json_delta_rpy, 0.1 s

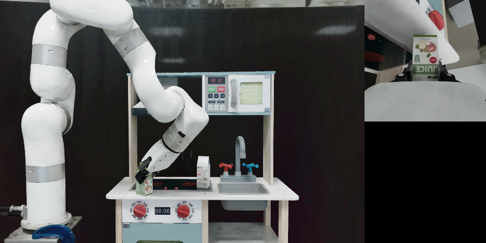R 239 161 55, -58 40 -70, -56 -83 -1, 33. Camera 385 -857 269, -3 100 -4, 100 3 -1

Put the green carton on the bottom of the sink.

{"arm": {"position": {"x": 0.6, "y": 0.0, "z": 8.0}, "grip": 0.29}}
